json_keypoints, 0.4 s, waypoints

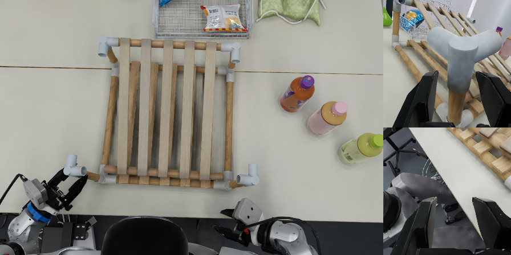R 90 -122 71, 24 82 -52, 84 -45 -32, 37. L 196 210 109, 76 -65 2, -64 -72 27, 40. Camera 75 -54 947, 26 0 -96, 1 -100 0
{"right": {"points": [61.5, -220.3, 133.3, 66.3, -109.4, 79.7, 114.3, -135.0, 61.6]}, "left": {"points": [104.8, 288.5, 106.3, 176.4, 188.3, 117.2, 214.6, 231.8, 101.1]}}

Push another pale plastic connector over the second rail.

{"right": {"points": [81.4, -148.4, 147.3, 62.5, -54.8, 69.3, 115.7, -70.3, 58.4]}, "left": {"points": [103.6, 288.8, 105.7, 174.8, 188.6, 116.7, 212.1, 230.0, 101.1]}}
